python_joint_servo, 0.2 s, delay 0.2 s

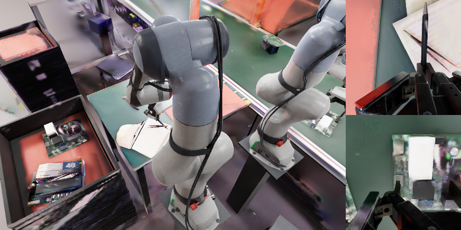R joints -69 -11 -37 -160 -14 151 -16, -86 -594 100, 0 0 -100, 98 21 0, 73. L joints -10 6 -4 -152 4 158 -25, 404 127 51, -1 2 -100, -13 99 2, 9. Camera -248 475 940, 53 -37 -76, -56 -83 0
right.servo_j([-1.206, -0.198, -0.649, -2.798, -0.241, 2.638, -0.275])
right.gripper.move(0.073)
left.servo_j([-0.179, 0.101, -0.071, -2.659, 0.063, 2.756, -0.435])
left.gripper.move(0.009)

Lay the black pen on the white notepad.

right.servo_j([-1.156, -0.081, -0.682, -2.808, -0.117, 2.755, -0.369])
left.servo_j([-0.105, -0.046, -0.010, -2.829, -0.007, 2.789, -0.233])
left.gripper.move(0.000)
